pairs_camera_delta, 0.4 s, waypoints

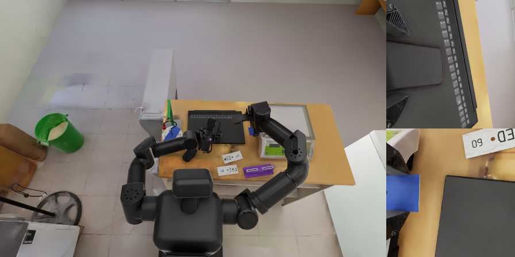R 378 15 1299, 21 45 87, -11 -87 48, 55. L 126 10 1387, 22 -27 94, 95 26 -15, 91. Camera 1255, 0 -48 -88

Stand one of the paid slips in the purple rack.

R: position x=+1 y=-2 z=-6 rotation rx=-0.8 ry=-3.5 rz=+2.4 grip=-11 | L: position x=-2 y=-4 z=-24 grip=-1
